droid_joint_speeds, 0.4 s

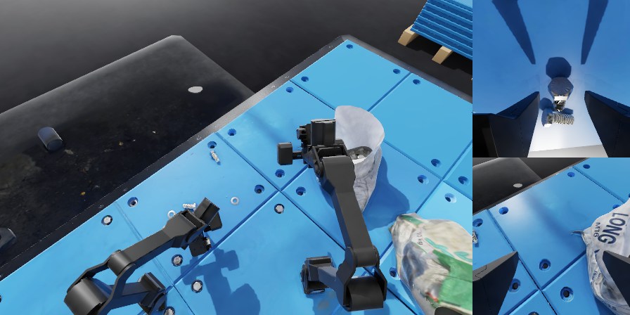R joints -1 71 72 -45 0 0, 351 -253 260, 73 -1 -68, -2 -100 0, 86. L joints -45 77 36 -34 -21 125, 219 122 33, 43 8 -90, -22 98 -2, 45. Camera -101 -13 944, 54 -4 -84, -10 -99 -2

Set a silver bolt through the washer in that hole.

[0.00, 0.00, 0.00, 0.00, 0.00, 0.00, 0.00, 0.00, 0.08, -0.08, 0.15, 0.01, 0.01, 1.00]
